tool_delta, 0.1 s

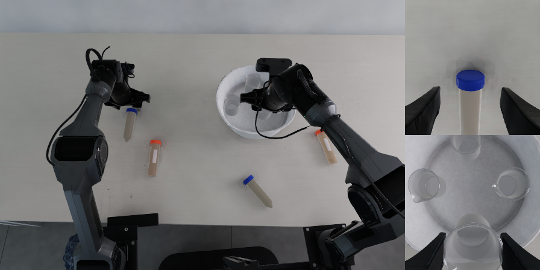R 160 749 371, -4 96 26, 100 4 -2, 52. L -254 892 441, 1 100 4, 100 0 -10, 61. Camera 959, -2 94 35, 100 2 0

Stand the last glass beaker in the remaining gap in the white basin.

R494493502499499497490 L500500500500500500499
